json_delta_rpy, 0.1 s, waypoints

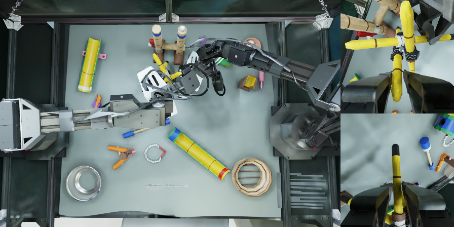R 159 -18 86, -33 55 -77, -84 19 50, 13. L 149 44 173, 50 7 -86, -75 -46 -47, 13. Camera 3 -2 854, 7 0 -100, 0 -100 0

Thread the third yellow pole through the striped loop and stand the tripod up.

{"right": {"position": {"x": -5.0, "y": -1.3, "z": -5.0}, "rotation": {"roll": -0.3, "pitch": 0.6, "yaw": -0.1}, "grip": 0.00}, "left": {"position": {"x": -2.1, "y": 0.2, "z": -8.6}, "rotation": {"roll": -0.4, "pitch": 0.2, "yaw": -0.2}, "grip": 0.00}}
